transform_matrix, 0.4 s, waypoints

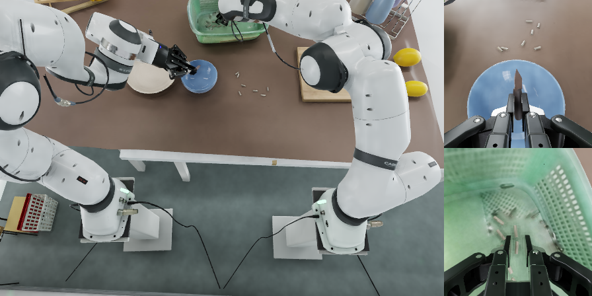R 719 49 27, 25 45 -86, 97 -18 18, 21. L 417 126 88, 7 -76 -65, -100 -10 1, 11. Camera -199 -11 923, 37 2 -93, 5 -100 0
right matrix: 0.074 0.966 0.248 0.719 0.873 -0.183 0.453 0.049 0.483 0.183 -0.856 0.027; gripper: 0.021
left matrix: 0.066 -0.995 0.070 0.417 -0.642 -0.096 -0.761 0.126 0.764 0.005 -0.645 0.088; gripper: 0.011

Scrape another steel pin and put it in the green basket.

right matrix: 0.105 0.972 0.209 0.709 0.878 -0.189 0.440 0.031 0.467 0.137 -0.873 0.056; gripper: 0.020
left matrix: 0.066 -0.995 0.071 0.417 -0.643 -0.097 -0.760 0.126 0.763 0.004 -0.646 0.088; gripper: 0.000
